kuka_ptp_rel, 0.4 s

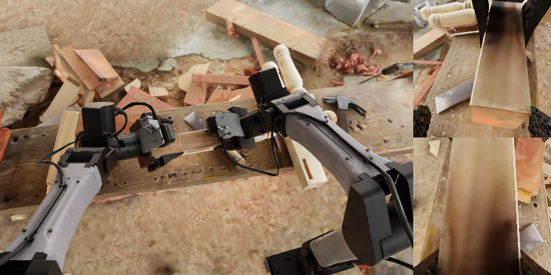R joints 7 93 66 -41 -43 -78, 338 -93 136, 19 71 -68, 97 -4 23, 47. L joints -15 96 65 -19 51 57, 353 13 162, 17 -86 -48, -97 -7 -22, 81. Camera 49 10 799, 41 -11 -91, -26 -97 0

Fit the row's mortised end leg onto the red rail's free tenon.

R: PTP_REL {A1 2.38, A2 -6.39, A3 -10.28, A4 14.14, A5 8.71, A6 21.60}
R: GRIP(3.1)
L: PTP_REL {A1 10.80, A2 -4.24, A3 2.01, A4 -7.40, A5 -8.92, A6 -9.04}
L: GRIP(80.3)
